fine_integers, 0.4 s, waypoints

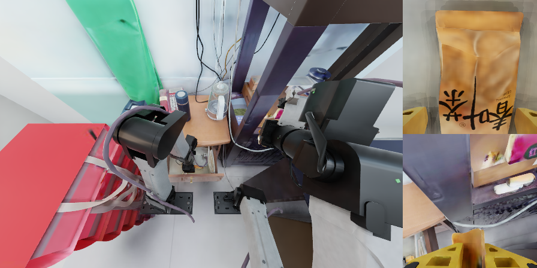R 188 -204 625, 68 -20 -71, -28 -96 0, 12. L 205 65 246, 13 -13 -98, -99 0 -13, 62. Camera 0 5 914, 52 0 -85, 0 -100 -1
18762,-20429,62472,27768,-4053,11554,1157,20463,6526,24632,-21975,22267,-2848,6237

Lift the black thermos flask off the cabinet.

18762,-20429,62467,27774,-4041,11539,824,20256,6750,25765,-21951,22294,-2852,6284
